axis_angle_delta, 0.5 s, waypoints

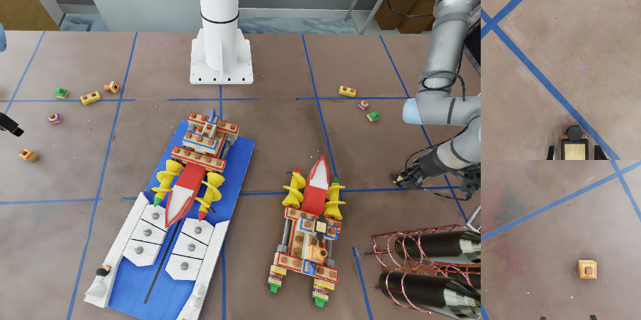R 427 -590 155, 1 0 -100, -42 -91 0, 50. L 572 612 24, 0 0 -100, 73 -68 0, 49. Camera 795 8 705, -42 7 -91, 6 100 5

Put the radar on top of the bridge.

right position: 0.0 -4.9 -8.0; rotation: 0.01 -0.01 -1.00 1.0; gripper: 5.0
left position: 0.0 0.0 0.0; gripper: 5.0
